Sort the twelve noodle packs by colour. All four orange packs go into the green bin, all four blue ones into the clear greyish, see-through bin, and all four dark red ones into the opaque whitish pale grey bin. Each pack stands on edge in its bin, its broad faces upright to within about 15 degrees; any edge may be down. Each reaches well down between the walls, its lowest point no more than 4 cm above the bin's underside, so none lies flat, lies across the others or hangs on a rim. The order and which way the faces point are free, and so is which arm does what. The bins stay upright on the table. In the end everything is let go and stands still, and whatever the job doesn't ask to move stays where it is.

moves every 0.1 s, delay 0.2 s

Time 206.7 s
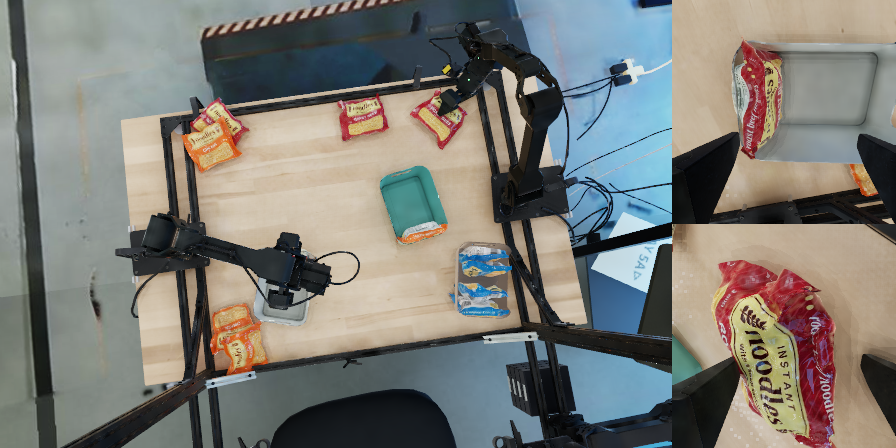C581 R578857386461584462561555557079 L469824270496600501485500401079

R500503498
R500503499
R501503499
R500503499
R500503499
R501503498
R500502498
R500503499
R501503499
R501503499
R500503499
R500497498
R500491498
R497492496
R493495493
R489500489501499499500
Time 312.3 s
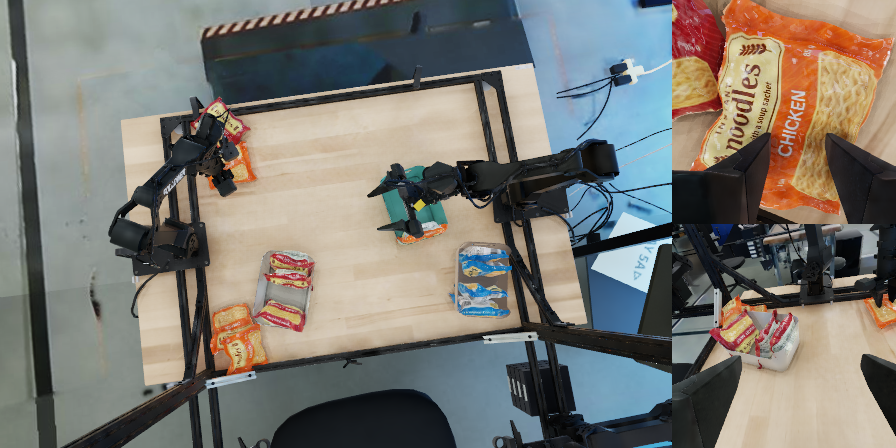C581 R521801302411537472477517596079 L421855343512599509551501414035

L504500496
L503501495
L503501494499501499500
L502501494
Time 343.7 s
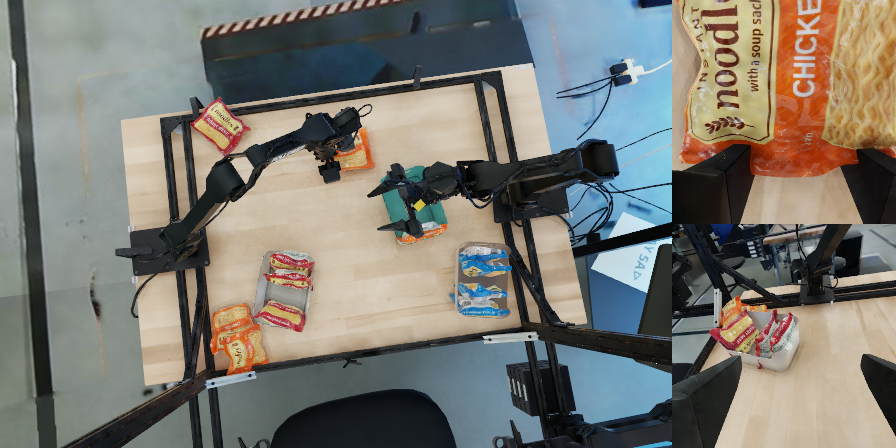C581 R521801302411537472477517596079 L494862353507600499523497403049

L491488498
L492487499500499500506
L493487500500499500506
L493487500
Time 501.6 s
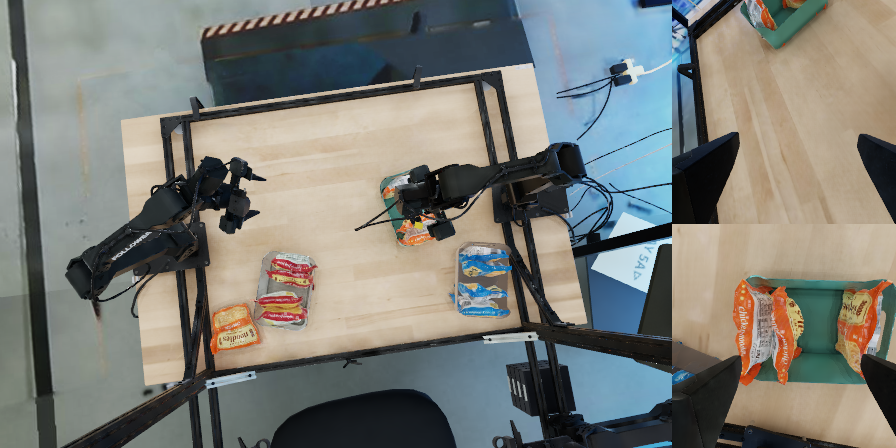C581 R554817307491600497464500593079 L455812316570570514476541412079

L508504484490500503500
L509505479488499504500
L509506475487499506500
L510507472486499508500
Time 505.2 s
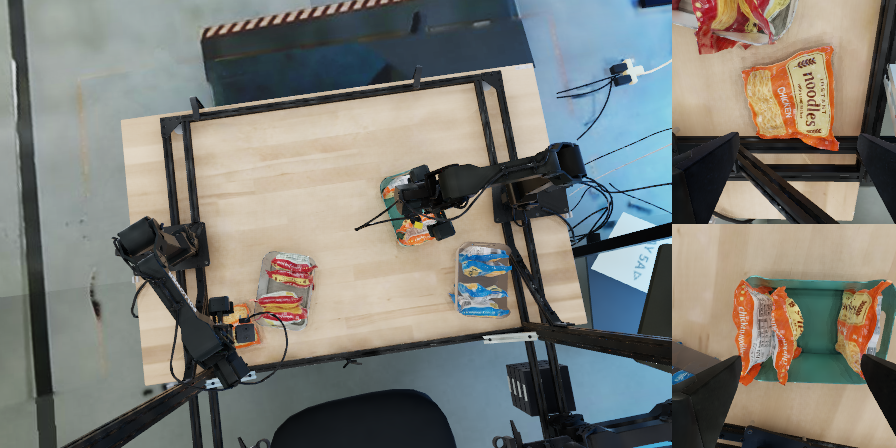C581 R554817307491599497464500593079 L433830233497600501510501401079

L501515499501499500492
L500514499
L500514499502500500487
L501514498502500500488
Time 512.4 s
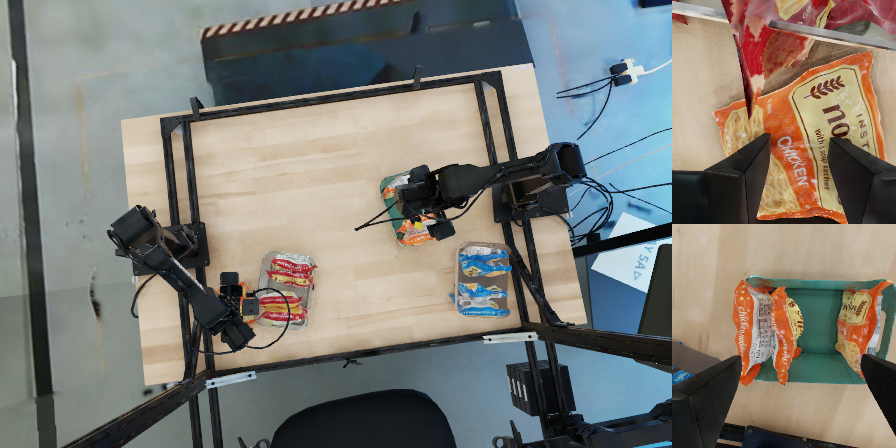C581 R554817307491599497464500593079 L434856251506600504503504400036

L500501514501502501500
L499501513
L500501511501502500500
L500501510
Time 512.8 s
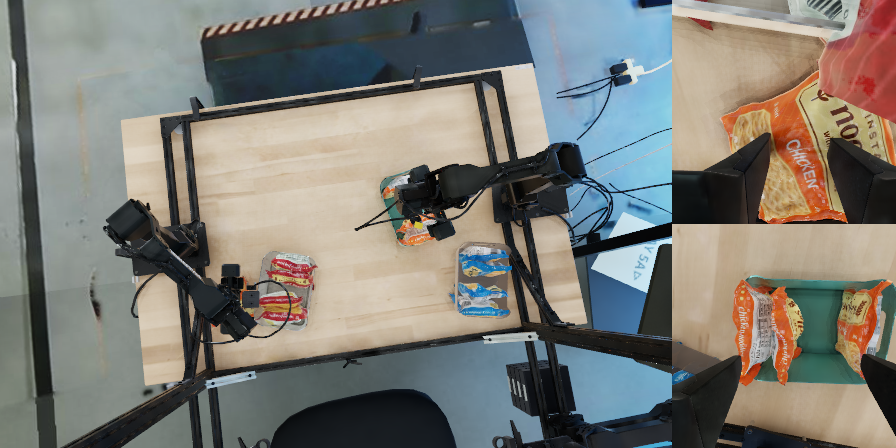C581 R554817307491599497464500593079 L434856256506600505499505400036

L499501509
L499501509501501501500
L499501507
L500501507500502500500
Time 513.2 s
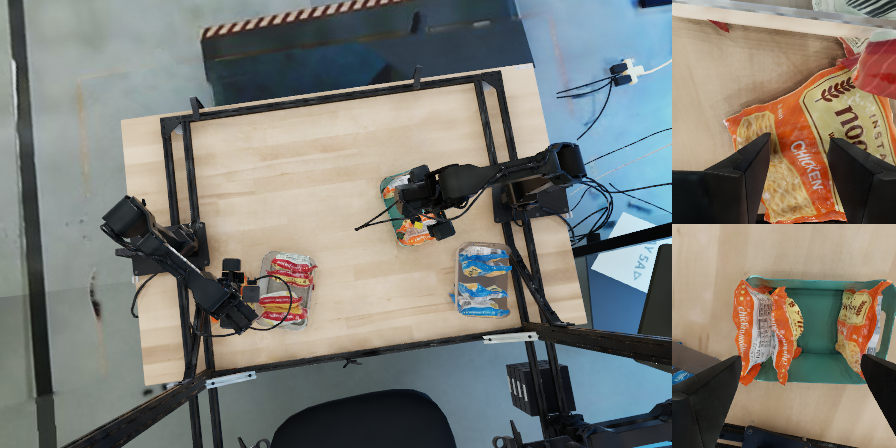C581 R554817307491599497464500593079 L434856259506600505498505400036

L499501506
L499501507
L500500506
L499501507501501501500
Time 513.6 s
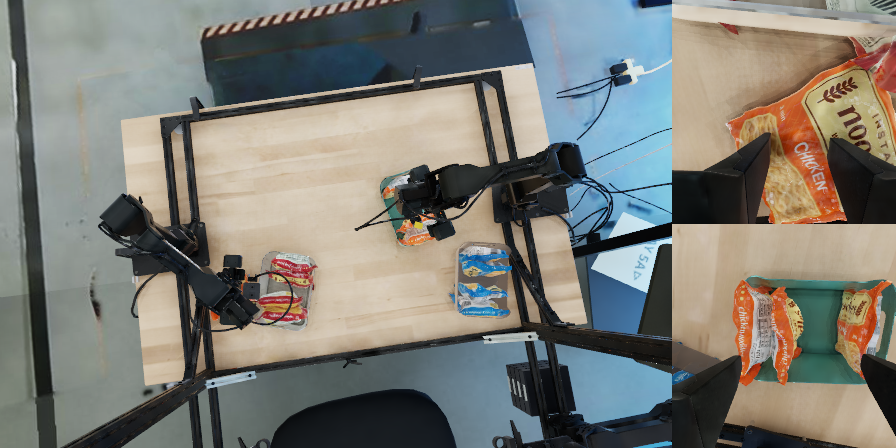C581 R554817307491599497464500593079 L434856261507600504496504400036

L499501507
L500500507501502500500
L500500506
L500501506
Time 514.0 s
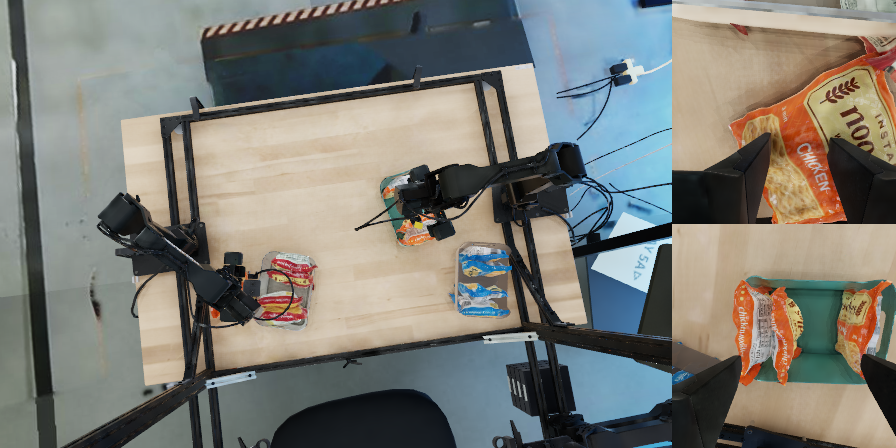C581 R554817307490599497464500593079 L434856263506600504495504400036

L499501506
L499501506501501501500
L499501504
L499500503
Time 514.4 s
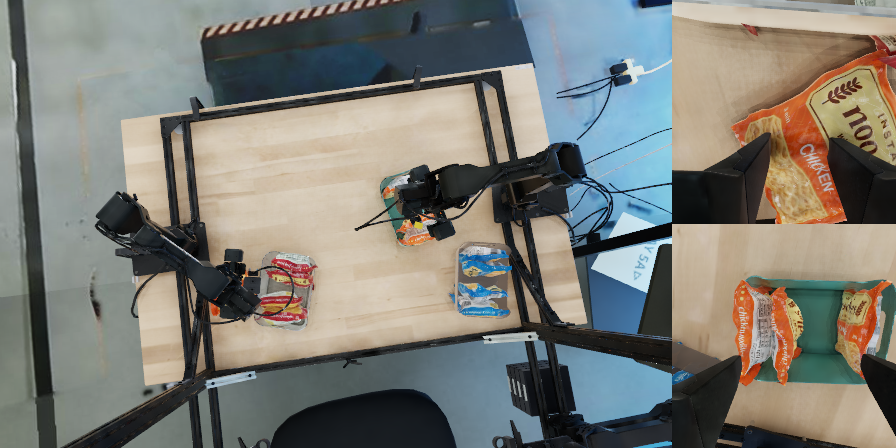C581 R554817307490599497464500593079 L434856265506600504493504400036

hold
hold
hold
hold
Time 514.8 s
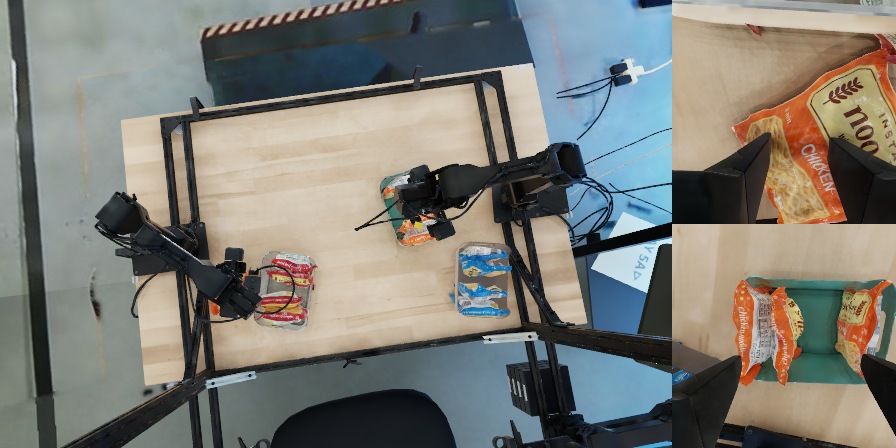C581 R554817307491599497464500593079 L434856265506600504493505400036

hold
L499495499
L498489497
L499486496
L499490491501500498510
L497495488504499498510
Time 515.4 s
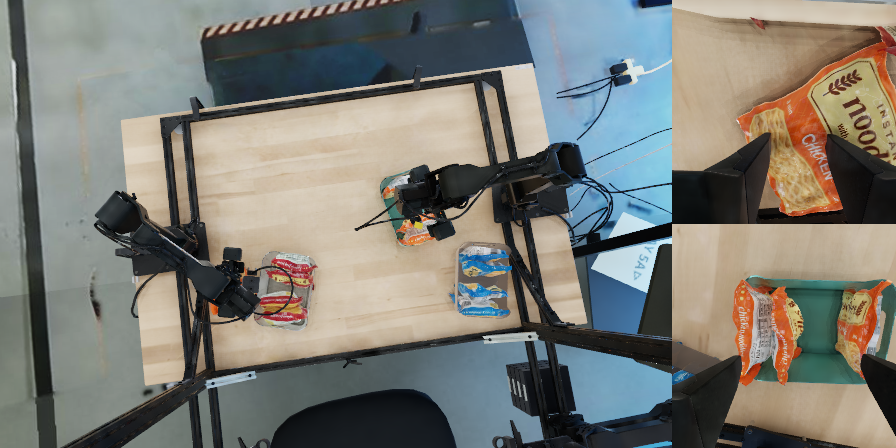C581 R554817307491599497464500593079 L433854266505600506492506401036

L495497486505498499506
L498497490503498499500
L498499490503498499507
L497500488504498499507
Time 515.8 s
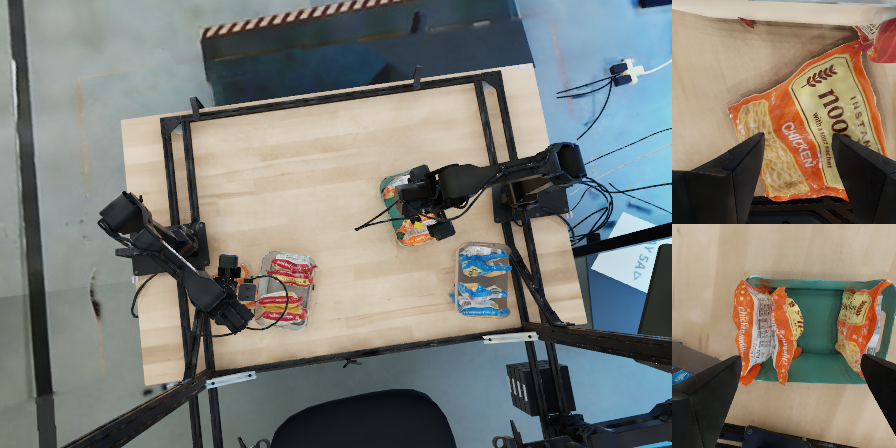C581 R554817307491599497464500593079 L432851262506599511494512401044

L496500486505498499500
L496500487505498498500
L496501487505498498505
L496502486505498499500
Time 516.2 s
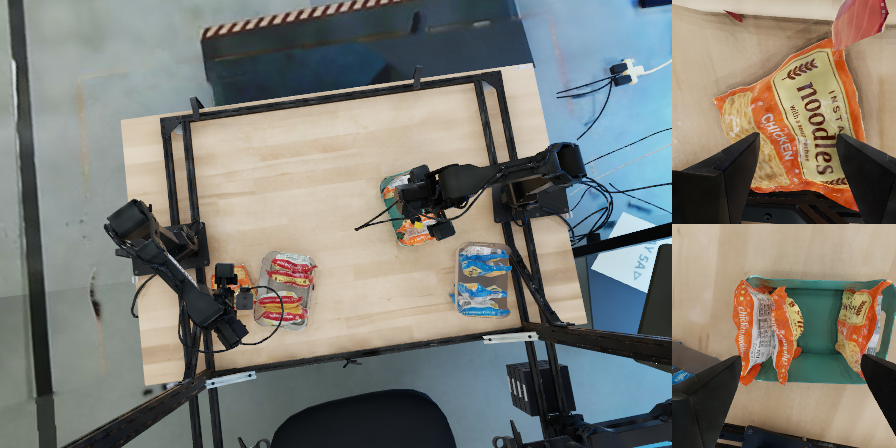C581 R554817307491599497464500593079 L430852257507598518497519402051

L497503488504498499500
L498507494
L500511498
L501510502
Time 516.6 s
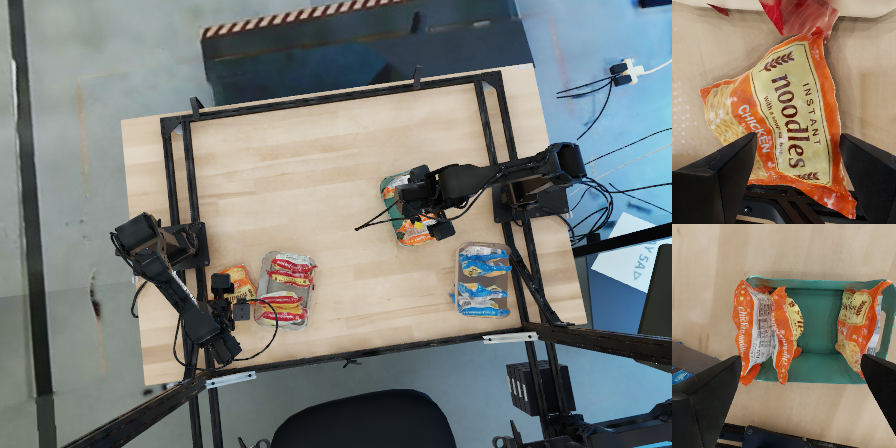C581 R554817307491599497464500593079 L429853253509596525499525403055

L501507503
L500504508
L501503511499502500500
L501502513
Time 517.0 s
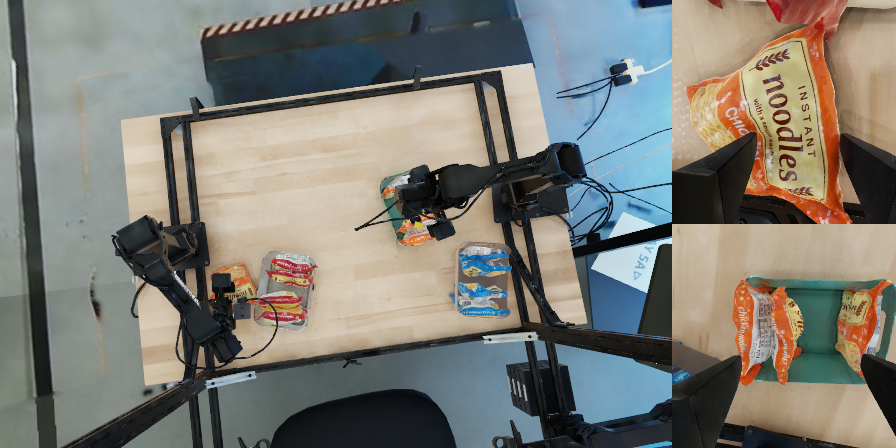C581 R554817307491599497464500593079 L429856255508596526500526403055

L501501514500502499500
L501500509
L500500509500502500500
L501500511
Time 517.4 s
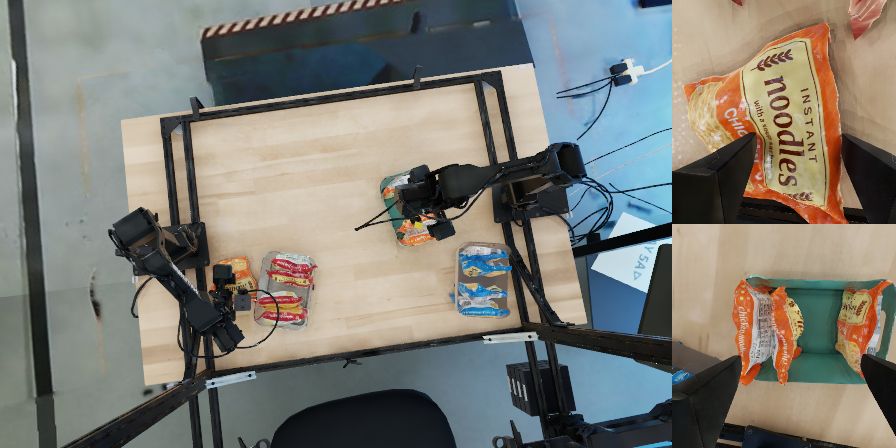C581 R554817307491600497464500593079 L429857260509596525498526403055

L501500514499503501500
L501500511
L501500510500503501500
L501500511500503501500
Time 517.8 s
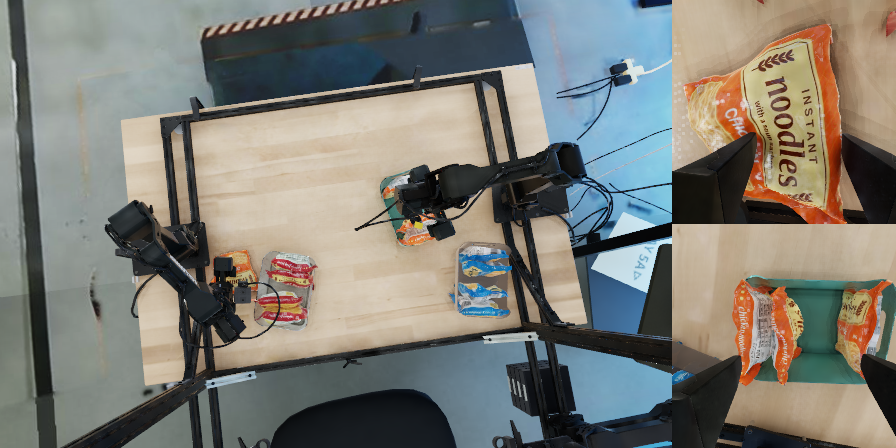C581 R554817307491600497464500593079 L429857265509596525495525403055

L501501514500503501500
L501501511
L502500511500504499500
L502500512501505499500
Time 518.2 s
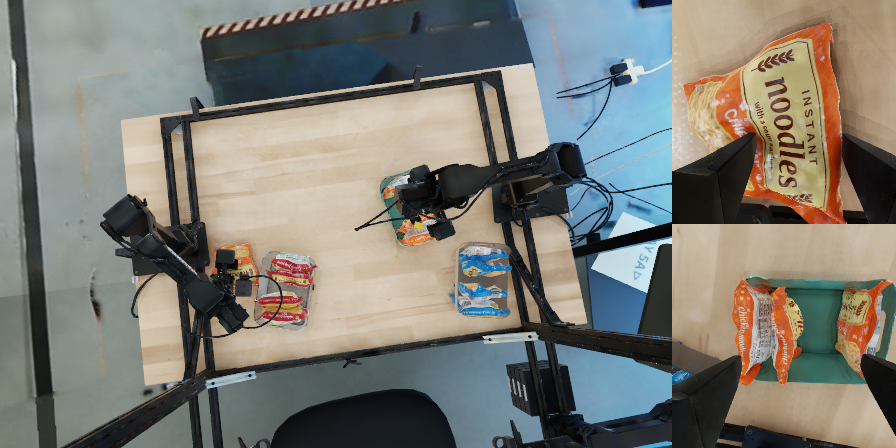C581 R554817307491600497464500593079 L429857270508597525491525404055

L503500514501505499500
L502500510500504499500
L502500511500505500500
L502500512501506500500
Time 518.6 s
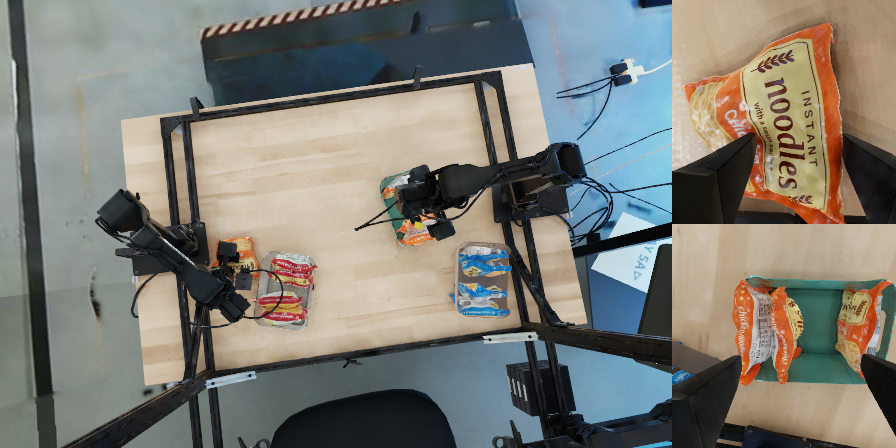C581 R554817307491600497464500593079 L430857275510596525485527405055

L503500514501506499500
L502501510500505499500
L503500511500504499500
L504500511500505499500
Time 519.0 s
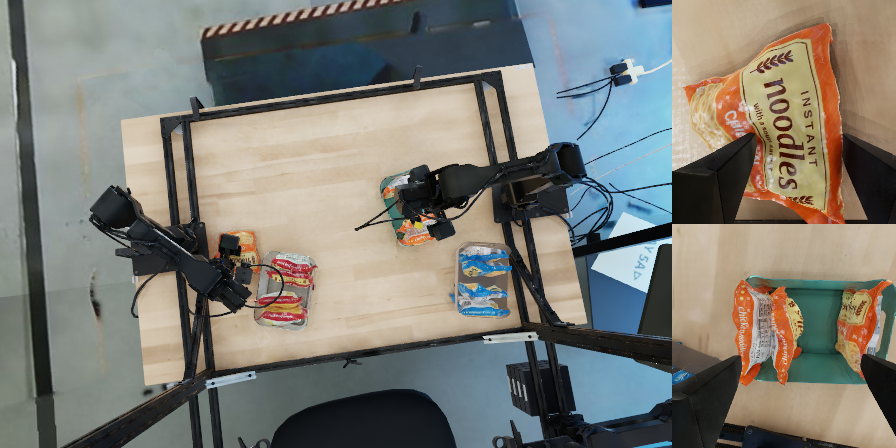C581 R554817307491599497464500593079 L430857280512596525478527406055

L504500512501505499500
L503500511501505499500
L503500510500504500500
L503500509
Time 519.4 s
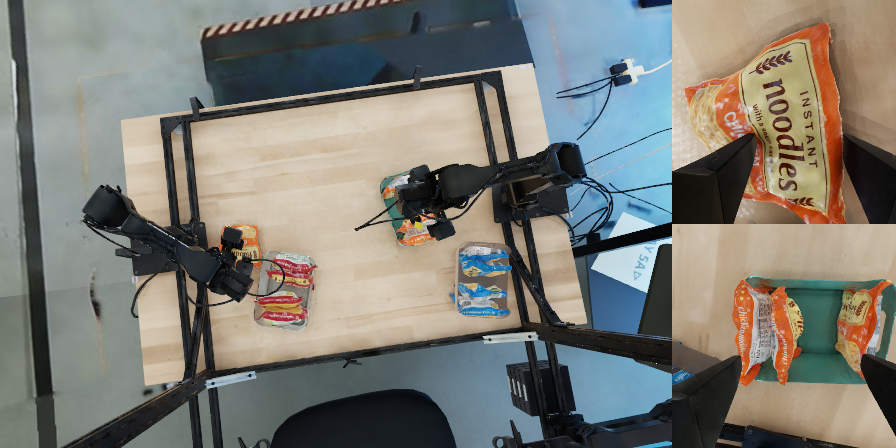C581 R554817307491599497464500593079 L431857284514596525472528408055

L503500508500503499500
L503500507
L503500506500502500500
L503499505
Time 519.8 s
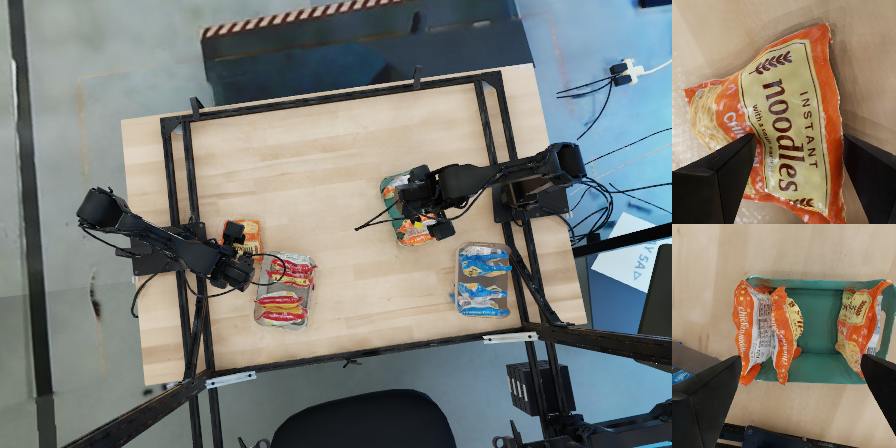C581 R554817307491599497464500593079 L432858288515596525469528409055

L502500504499502500500
L502500504
L502500504500502499500
L502500504
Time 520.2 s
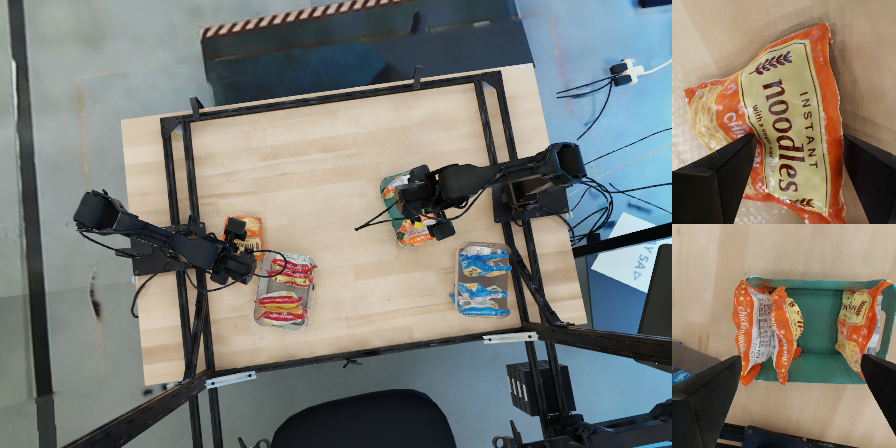C581 R554817307491599497464500593079 L433858290516596524467528410055

L502500504
L503500504499502500500
L502500504
L502500504
